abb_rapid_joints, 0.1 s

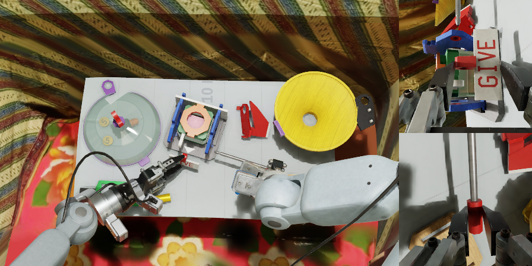R joints 26 56 -111 116 84 -40 42, 379 -163 70, 40 -6 -91, 89 -22 41, 16. L joints 73 -52 4 -83 66 -24 -21, 386 64 50, 60 -77 -23, -27 7 -96, 48. Camera 117 -5 1316, 27 2 -96, 7 -100 0
T_ROB_R: MoveAbsJ [25.6,56.1,-110.5,116.3,83.7,-40.4,41.5], vmax, fine, tool0;
T_ROB_R: g_MoveTo 16.4;
T_ROB_L: MoveAbsJ [72.7,-52.2,3.8,-83.4,66.4,-23.7,-20.7], vmax, fine, tool0;
T_ROB_L: g_MoveTo 48.3;

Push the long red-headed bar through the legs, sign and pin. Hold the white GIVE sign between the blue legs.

T_ROB_R: MoveAbsJ [26.0,56.4,-110.9,116.3,84.0,-40.1,41.7], vmax, fine, tool0;
T_ROB_R: g_MoveTo 0.0;
T_ROB_L: g_MoveTo 33.0;
